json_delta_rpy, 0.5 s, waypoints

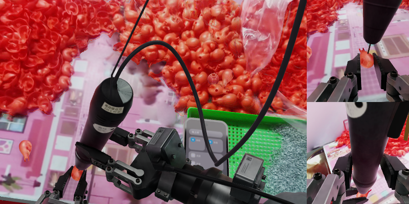R 499 111 121, 36 90 -24, 88 -41 -23, 38. L 475 132 12, 90 -8 -42, -9 -100 0, 18. Camera 291 49 704, 43 -3 -90, 13 -99 10

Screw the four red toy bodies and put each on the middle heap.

{"right": {"position": {"x": 30.5, "y": -50.0, "z": 63.2}, "rotation": {"roll": -0.5, "pitch": 0.5, "yaw": 0.3}, "grip": 0.00}, "left": {"position": {"x": 16.9, "y": -13.0, "z": 39.4}, "rotation": {"roll": 0.2, "pitch": 0.4, "yaw": 0.1}, "grip": 0.00}}
